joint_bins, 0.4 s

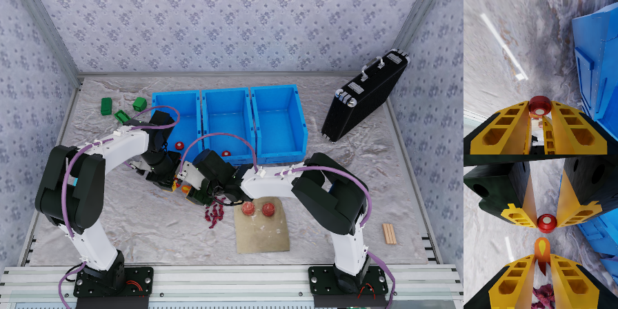R joints 56 112 65 -2 -8 -10, 247 111 47, 23 61 -76, 94 -35 0, 21. L joints -20 100 64 -52 15 -88, 275 164 54, -6 -25 -97, 93 -36 3, 29. Camera -164 -2 934, 52 0 -86, -1 -100 0

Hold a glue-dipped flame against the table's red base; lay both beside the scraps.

129 136 133 124 130 127 0 125 130 124 135 122 126 0
